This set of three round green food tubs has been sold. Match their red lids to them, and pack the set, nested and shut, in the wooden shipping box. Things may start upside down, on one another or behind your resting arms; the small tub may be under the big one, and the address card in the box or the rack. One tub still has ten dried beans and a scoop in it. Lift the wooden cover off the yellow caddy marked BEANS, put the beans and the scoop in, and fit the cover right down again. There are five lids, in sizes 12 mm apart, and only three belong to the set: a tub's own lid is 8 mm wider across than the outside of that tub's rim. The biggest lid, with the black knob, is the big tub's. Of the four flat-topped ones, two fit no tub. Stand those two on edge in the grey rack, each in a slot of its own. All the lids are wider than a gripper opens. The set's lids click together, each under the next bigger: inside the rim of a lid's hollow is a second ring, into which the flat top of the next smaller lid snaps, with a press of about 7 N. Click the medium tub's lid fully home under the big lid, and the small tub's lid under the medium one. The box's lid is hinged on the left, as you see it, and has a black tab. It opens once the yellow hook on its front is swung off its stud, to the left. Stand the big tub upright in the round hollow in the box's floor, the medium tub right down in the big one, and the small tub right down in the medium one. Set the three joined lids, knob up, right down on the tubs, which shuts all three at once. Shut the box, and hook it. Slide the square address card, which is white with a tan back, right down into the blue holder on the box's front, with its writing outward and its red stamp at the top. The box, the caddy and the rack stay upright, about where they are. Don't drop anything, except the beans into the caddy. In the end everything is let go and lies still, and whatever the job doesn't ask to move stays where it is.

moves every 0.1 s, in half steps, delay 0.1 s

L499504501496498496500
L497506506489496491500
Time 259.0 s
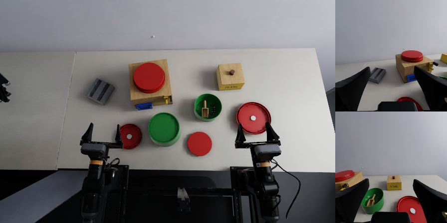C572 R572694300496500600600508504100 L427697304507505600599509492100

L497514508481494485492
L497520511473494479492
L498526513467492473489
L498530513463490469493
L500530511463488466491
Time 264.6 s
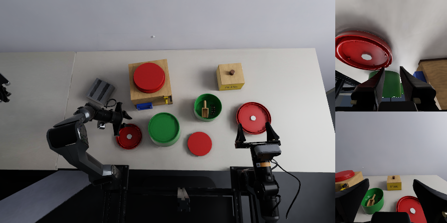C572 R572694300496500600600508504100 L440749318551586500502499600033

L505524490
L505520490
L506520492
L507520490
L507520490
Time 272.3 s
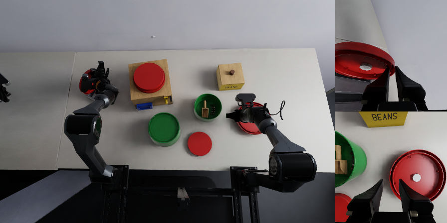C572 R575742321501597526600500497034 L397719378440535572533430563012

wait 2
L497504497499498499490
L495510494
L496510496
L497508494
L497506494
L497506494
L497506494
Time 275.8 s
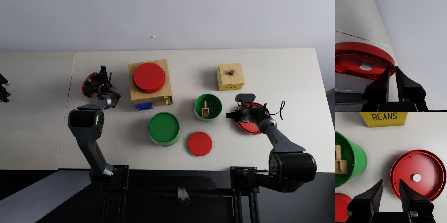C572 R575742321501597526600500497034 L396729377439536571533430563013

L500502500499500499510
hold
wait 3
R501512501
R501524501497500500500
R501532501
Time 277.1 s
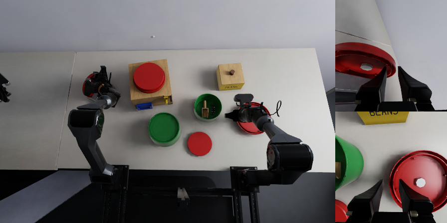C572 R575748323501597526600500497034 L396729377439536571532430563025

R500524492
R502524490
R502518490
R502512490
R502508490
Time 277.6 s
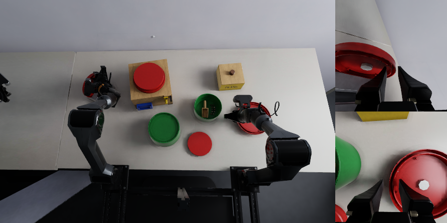C572 R575751323501597526600500497034 L396729377439536571532430563025

R502506490
R502506490
R500506492
R500504494
hold
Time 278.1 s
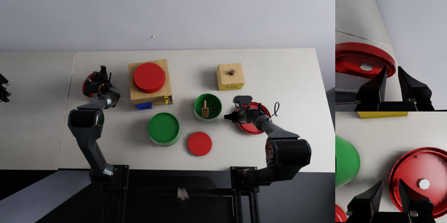C572 R575752322501597525600500497034 L396729377439536571532430563025

hold
hold
R500500500500500500467
R500500500500500500467
R500500500500500500482
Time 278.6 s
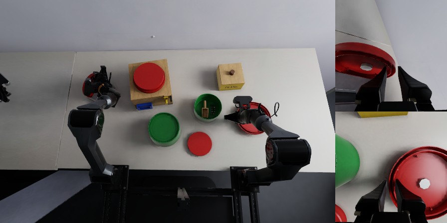C572 R575752322501597525600500497015 L396729377439536571532430563025

R500500500500500500489
R500500500500500500489
R500500500500500500489
R500486500 L517500489
R500470500 L533498477
R498446510507500499490 L558490477502504493500
R495426524517502498490 L574478480505506485500
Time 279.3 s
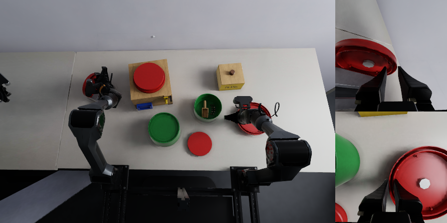C572 R575751321501597524600500496012 L399730376440538571531430564025

R495438530518502499490 L554478488505504487500
R487440539525502501490 L554472505505510479507
R481438547532504503490 L561466519505518470507
R474428557542504505490 L578452529507524463507
R469420561548504508490 L589442532507528461500
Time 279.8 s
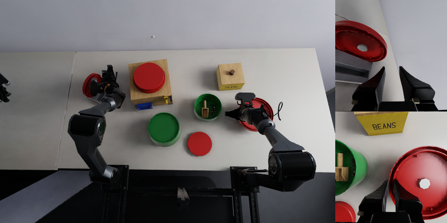C572 R574741325502593536600501493012 L410724376450543575525424560032

R465418557548502510490 L595436526509530462507
R461416549545502513490 L597432522509532462505
R459412544545500516490 L601430515507534463507
R455408539546498517490 L603428508506536465505
R453410532543496517490 L600436500504536469506
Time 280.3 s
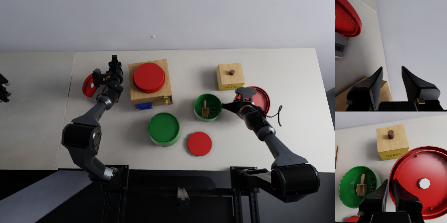C572 R567726335496578563599513491012 L430710382482548586515415551044

R452412528540496517490 L596444495501534472500
R461426522533496516490 L578458493501528477500
R460424518532494517490 L580462486499528479505
R457420512533492518490 L584466482498530480505
R460426510531492515490 L576470482498528483500
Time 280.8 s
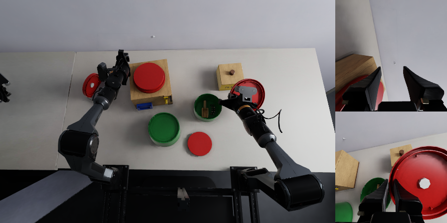C572 R559715339487563577597525496012 L446702381508549587511413548052

R459422508530492518490 L579470476497530481505
R456418505530492521490 L583472469497532481505
R462424503528492518490 L575474472496528484500
R458422498528488518490 L579474468496530484505
R456418494529486520490 L582472462495532483500
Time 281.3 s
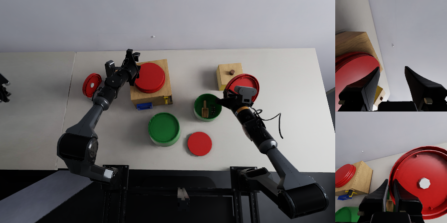C572 R553705339479550584593536502012 L459698377527550582510414549058

R458424493526488519490 L575474463496530484500
R455422490527486521490 L577472456496532484500
R454418485526486522490 L577468454496534484500
R458422484525486521490 L570470455495530486500
R457422480525484521490 L571468451495532486505
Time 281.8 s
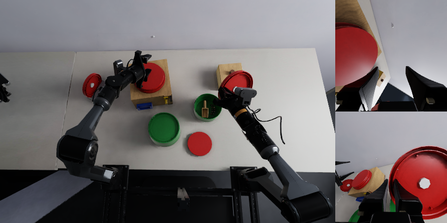C572 R545695337467536588587547513012 L472694371547549573511414550061

R456420476526482522490 L572466445495534486505
R459424476523484519490 L564468446496532487500
R459422470525482521490 L563466442495532486500
R456420464523482522490 L563464436496534484500
R460426466522482521490 L559464440496530484500
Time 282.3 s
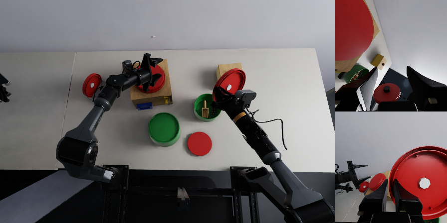C572 R538685333456521587578557526012 L484689361565547560515415551065

R461424460522482521490 L558460436496532484500
R461424457522480524490 L557456432496534484500
R464428457519480521490 L551460434498532486500
R465428453520478522490 L550458430498534486500
R462426448520476522490 L548454426498534486500
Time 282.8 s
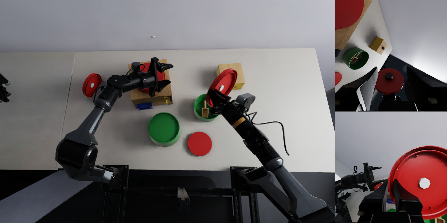C572 R531675327445507583566564539012 L495683350580541543517415550065

R467430449519478521490 L542456431499532487500
R468430445518478522490 L538454427498534486500
R468430439518476522490 L537452422498536486500
R471436442516478520490 L533456426498532486500
R474440442516478518490 L528456428499530487500
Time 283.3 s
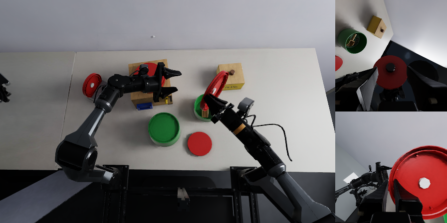C572 R525666318434494575551570551012 L502676337591535524520415548065

R477444445515478516490 L524458432499528487500
R482446448512480516490 L521462437500526489500
R484450453512482513490 L516466444500524489500
R489460464512488510490 L512474459500518492500
R491464470511490509490 L516478467500514494500
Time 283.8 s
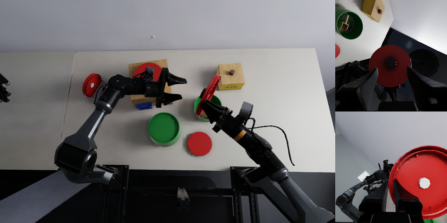C572 R521660310426485565537571559012 L506670326595529508522414545065

R494466473511492509490 L518482472500512494500
R495464474511492509490 L521484473500510494500
R497464476510492507490 L519488474499510496500
R498464477510492507490 L518490475499510496500
R497466476510492507490 L517488477499510496500
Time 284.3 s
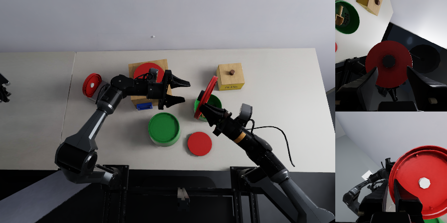C572 R520659307424483562533572561012 L509668323596527504523413543065

R498464477511494509490 L518490478499510496500
R501466480510496507490 L513492482499508496500
R501470483510498505490 L509496486497506497500
R501472486510498505490 L507498490
R502474487510498505490 L506500492
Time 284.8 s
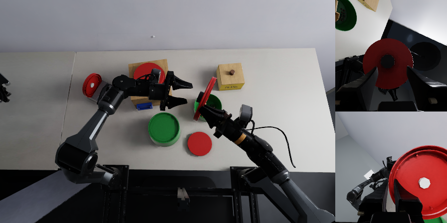C572 R519658306423481560531572562012 L510667321597526501523412542065

R502474490508498506490 L506500492
R502474490508498506490 L506500492
R502476490507500505490 L505500493
R502480493506500503490 L504500496
R501486499
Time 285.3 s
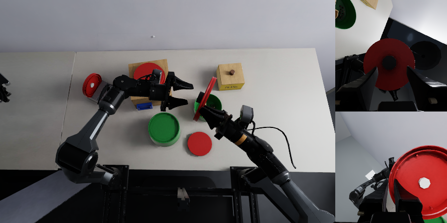C572 R519656304422478559529571564012 L511667320597525499523413543065

R501494501
hold
hold
hold
L510502499497498503500
L520504495495498507500
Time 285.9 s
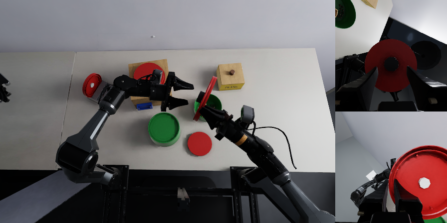C572 R519655304422477559529570565012 L512667320597525499523413543065

L530508497497498508500
L530514503497496508500
L525516507498494507500
L519514509500494506500
L518512511501494504500
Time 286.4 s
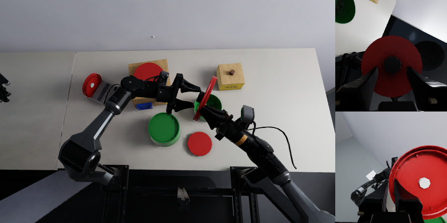C572 R519655304422477559529570565012 L517667318596528497526415545065

L515510511503496503500
L517510509
L517510509
L512508510503494503500
L507506510503494503500
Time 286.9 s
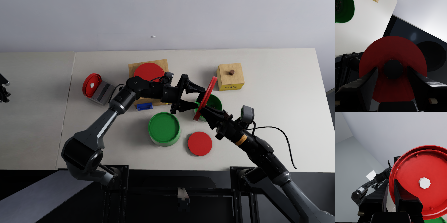C572 R519655304422477559529570565012 L521669317596529496527415545065

L501502510501494501500
L500504511
L498504510
L498502510
L498502507
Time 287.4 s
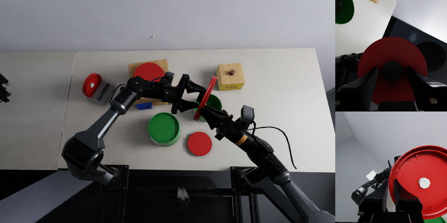C572 R519655304422477559529570565012 L521669318596529497527415545065

L500502506
L498502504
hold
L500502500501500501460
L500502500501502501460
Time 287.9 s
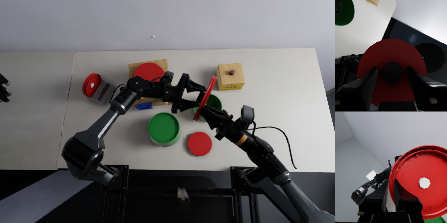C572 R519655304422477559529570565012 L521669319596529499527415545058

L500502500501502501460
L500502500501502501460
L500502500500500500460
L500502500500500500460
hold
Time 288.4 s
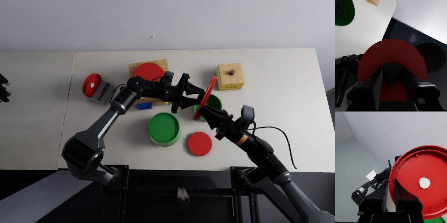C572 R519655304422477559529570565012 L521669319595530499527415545041

R500502500500500500514
R499502501499500499514
R499502501499500499510
R500504503 L499496499
R500506503 L499496499
R500504503 L499496499
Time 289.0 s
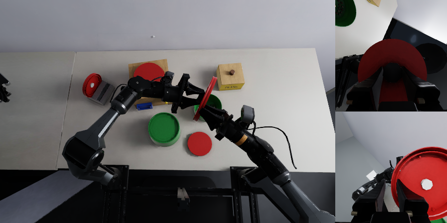C572 R519655304422477559528570565024 L521670319595531499528415545041

R500504503 L499496499
R500504503 L499496499
L500494497
L501494499
L500496500
L500496500
L500496500
L500496500
hold
L500496500
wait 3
R512502495 L500496500
R523502490 L499494499
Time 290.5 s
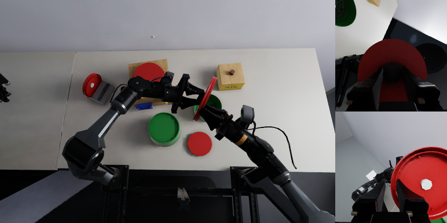C572 R520655304423478559529571565024 L521671319595531499528415545041

R536506480 L500496500
R544510468 L500496500
R550508484503508497500 L497506497504502504490
R552506504507518496500 L493514495507502510490
R554502529509532492500 L485528495512504519490
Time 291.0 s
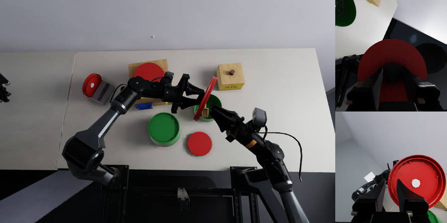C572 R530654303427477564534569564024 L521671319595532499529415544041

R558498542510538491500 L478540496516504526490
R562498549510542488500 L469552499520504533490
R569496554510546488500 L462556500522504539490
R573496552508546485500 L457558504524504541490
R576500550505548485500 L453558508524504541490
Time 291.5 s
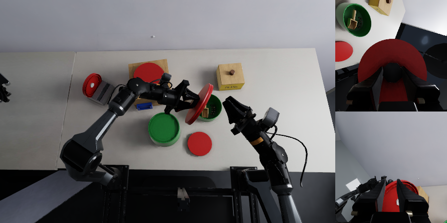C572 R541654311443476579554562558024 L516679318587549500546418533041

R579506547501546483500 L450552511525504539490
R580512546498546483500 L447550516527502541490
R580516540494544481500 L443546520527500541490
R581522537492544480500 L441542525528500539490
R581526534488544478500 L439538529530500538490
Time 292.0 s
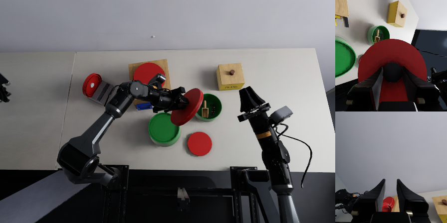C572 R558655320471482594578553534024 L504689320569572509570431517041

R582532530485542478500 L438536530530500538490
R581536523481540479500 L436532534531500539490
R577540519478538479500 L433530537531500539490
R574546513474536478500 L432526538531500539490
R573550509473534476500 L430522540531498539490
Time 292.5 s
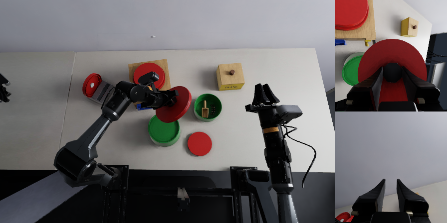C572 R572661324494495600590544508024 L492694326551583522584447505041

R568556503468530477500 L430520540531500539490
R564558498466528477500 L429518541531500539490
R558562492461524479500 L428518542529500541490
R554564488458520479500 L428520542528502542490
R546568482457514480500 L429526541525504542490
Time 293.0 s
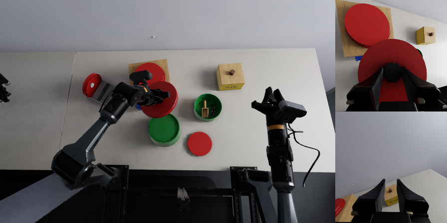C572 R585672324515517597594528481024 L478698332528588538596471497041

R538570476454510483500 L430530540524506543490
R527572473454504485500 L441532533520506539490
R517568471455498487500 L454532526514506533490
R509548481468498492500 L474524519510506523490
R502540482473494495500 L488516514507504513490
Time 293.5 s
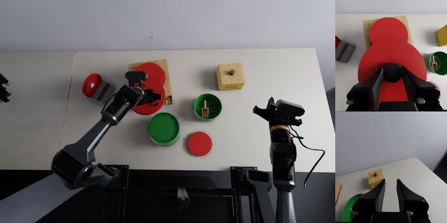C572 R591685319523543587595510470024 L466702338508588547600495492041

R501534483476494498500 L495512510504502507490
R498532483478494496500 L500512508503502506490
R496528487479494498500 L498512507503502506490
R500520492486496497500 L498512507503502506490
R499516493487496498500 L498510507
